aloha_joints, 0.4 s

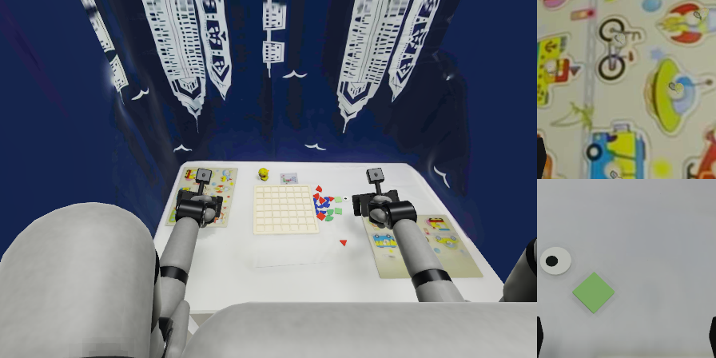R joints 7 14 1 -98 0 40 -1, 584 -281 74, 73 -12 -67, 2 -98 19, 89. L joints 6 15 0 -96 -1 41 1, 581 285 69, 71 16 -69, -2 -97 -24, 89. Torso joints 708. Base. Camera 65 61 703, 70 0 -71, 0 -100 0
[0.101, 0.257, -0.008, -1.682, -0.019, 0.722, 0.013, 0.99, 0.120, 0.251, 0.014, -1.706, 0.004, 0.693, -0.018, 0.99, 0.708, 0.000, 0.000, 0.000]

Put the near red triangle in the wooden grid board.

[0.101, 0.257, -0.008, -1.682, -0.019, 0.722, 0.013, 0.99, 0.120, 0.251, 0.014, -1.706, 0.004, 0.693, -0.018, 0.99, 0.708, 0.020, 0.004, 0.000]
